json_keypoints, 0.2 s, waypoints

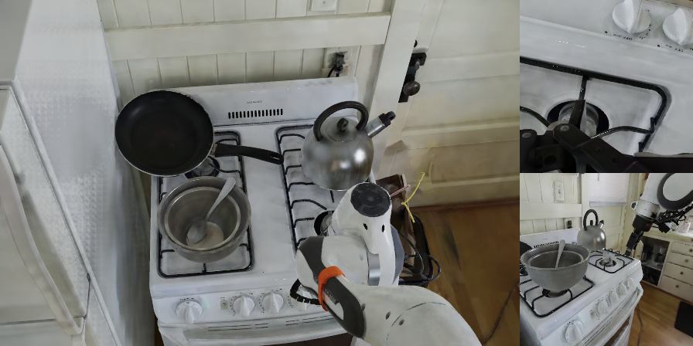R 491 -163 102, 25 -4 -97, 10 100 -1, 88. Camera -37 252 1220, 57 -25 -78, -41 -91 0
{"arm": {"points": [460.8, -158.6, 218.6, 485.4, -216.6, 103.1, 495.9, -109.3, 101.8]}}

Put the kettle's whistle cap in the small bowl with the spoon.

{"arm": {"points": [467.5, -176.4, 223.5, 494.8, -231.9, 107.6, 510.1, -126.0, 109.9]}}
